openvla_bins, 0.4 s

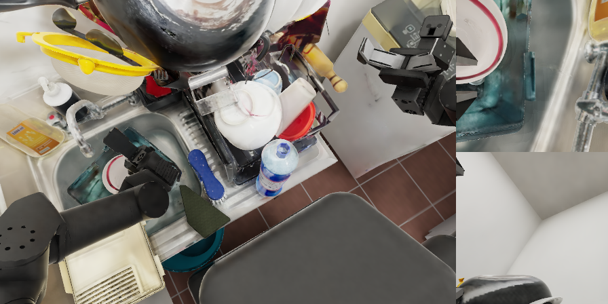R 271 -182 467, -68 -24 -69, -62 -30 72, 106. L -282 16 853, -54 -12 83, 57 -78 25, 29. Camera 792, 0 -31 -95

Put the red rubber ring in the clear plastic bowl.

128 128 128 128 128 128 255 141 127 114 128 128 129 79
